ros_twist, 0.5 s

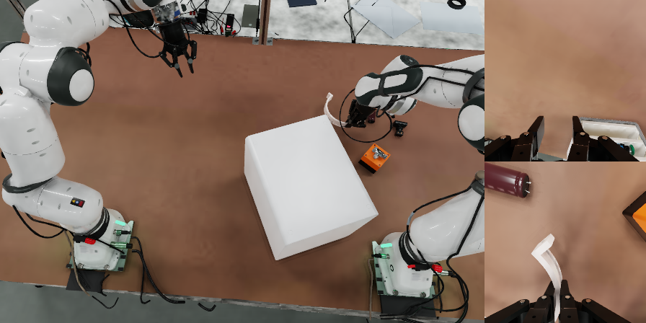R 484 -361 66, -4 21 -98, -99 -13 1, 8. L 526 276 265, -43 -26 -86, 52 -85 0, 38. Camera -229 21 1134, 43 3 -90, 8 -100 1

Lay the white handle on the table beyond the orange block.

right_twist: {linear: {x: -0.005, y: -0.021, z: -0.043}, angular: {x: 0.00, y: 0.00, z: 0.00}}
right_gripper: {position: 0.000}
left_twist: {linear: {x: 0.000, y: 0.000, z: 0.000}, angular: {x: 0.00, y: 0.00, z: 0.00}}
left_gripper: {position: 0.038}
